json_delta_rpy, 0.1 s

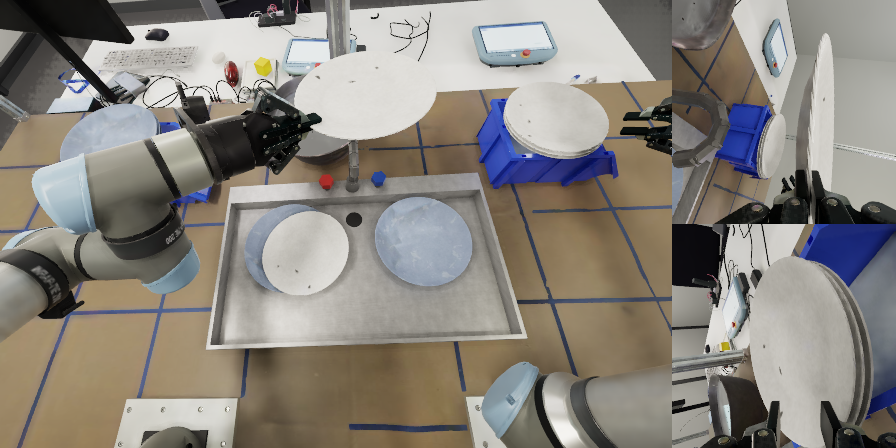R 635 -609 229, 57 63 -52, -35 -39 -85, 31. L 543 39 376, 56 -79 -27, 26 -14 96, 6. Camera 227 -10 687, 41 4 -91, -2 -100 -6

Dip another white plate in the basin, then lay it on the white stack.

{"right": {"position": {"x": 0.3, "y": 40.2, "z": 16.8}, "rotation": {"roll": 1.1, "pitch": 0.0, "yaw": 2.8}, "grip": 0.35}, "left": {"grip": 0.00}}
